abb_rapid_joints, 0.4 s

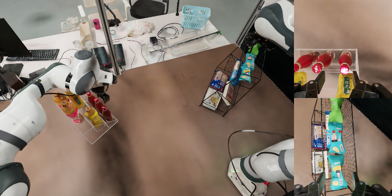R joints 6 -16 -8 -102 -22 86 44, 451 -647 518, -3 -32 -95, -75 -62 23, 54. L joints -16 30 -24 -82 15 110 21, 596 149 264, 4 2 -100, -88 -48 -4, 56. Camera 52 55 1047, 50 -17 -85, -31 -95 0
T_ROB_R: MoveAbsJ [6.0,-15.8,-7.8,-102.1,-21.7,85.5,44.2], vmax, fine, tool0;
T_ROB_R: g_MoveTo 54.1;
T_ROB_L: MoveAbsJ [-16.0,29.5,-23.6,-81.8,14.8,110.3,20.5], vmax, fine, tool0;
T_ROB_L: g_MoveTo 56.4;

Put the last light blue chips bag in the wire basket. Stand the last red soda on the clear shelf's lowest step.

T_ROB_R: MoveAbsJ [6.1,-14.6,-7.5,-100.0,-22.6,85.5,44.5], vmax, fine, tool0;
T_ROB_R: g_MoveTo 53.6;
T_ROB_L: MoveAbsJ [-15.8,30.8,-24.2,-78.5,13.0,106.9,21.5], vmax, fine, tool0;
T_ROB_L: g_MoveTo 56.0;
